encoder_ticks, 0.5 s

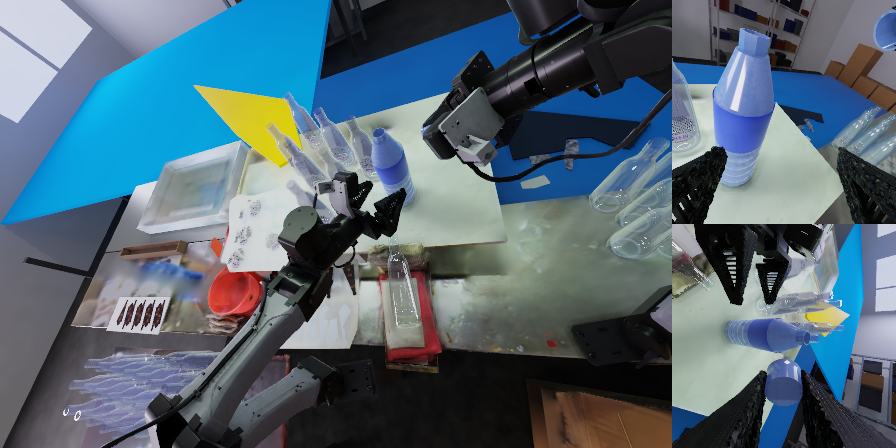R joints 28 86 108 -63 -23 -93, 305 -70 378, 43 68 -60, 54 33 77, 30. L joints -34 69 45 14 16 -14, 309 42 268, 62 -76 -19, -70 -65 29, 91. Camera 3 -1 702, 50 28 -82, -13 -91 -39
2366,3027,3282,1333,1783,990,30,1659,2835,2556,2202,2225,1890,91

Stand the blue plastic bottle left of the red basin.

2447,3193,3564,1042,2027,875,23,1629,2878,2497,2255,2040,2051,92
